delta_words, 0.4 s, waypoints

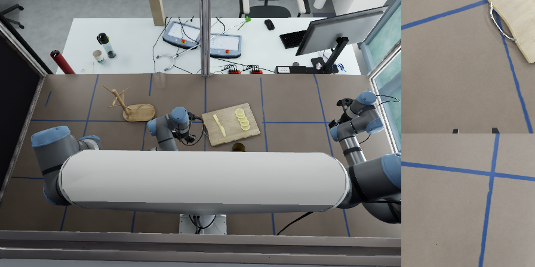R 775 1340 639, 1 100 -6, 99 0 11, 88. L -118 1334 571, -1 100 -1, 95 1 -31, 42. Camera 1516, -2 91 42, 100 2 0

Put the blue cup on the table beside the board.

L right 170 down 28 near 11 tipaway 1 cw 2 open 1
